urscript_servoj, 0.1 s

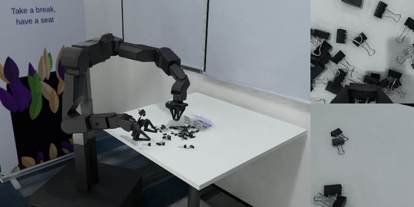R joints 4 5 -1 -105 -5 0 32, 447 -230 69, 94 0 -34, 0 -100 0, 99. L joints 80 -6 -103 50 61 -58 -47, 510 -6 84, -4 -14 -99, -95 30 0, 25. Camera 987 -1670 802, -32 88 -34, 94 34 0
servoj([0.0662, 0.0852, -0.0218, -1.8373, -0.0888, 0.0020, 0.5536]) # right
rq_move(2) # right
servoj([1.3919, -0.1107, -1.7928, 0.8741, 1.0681, -1.0114, -0.8270]) # left
rq_move(192) # left

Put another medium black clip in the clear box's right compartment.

servoj([0.0599, 0.0842, -0.0206, -1.8376, -0.0876, 0.0011, 0.5594]) # right
servoj([1.3956, -0.1273, -1.7823, 0.8653, 0.9847, -1.0361, -0.7442]) # left
rq_move(205) # left
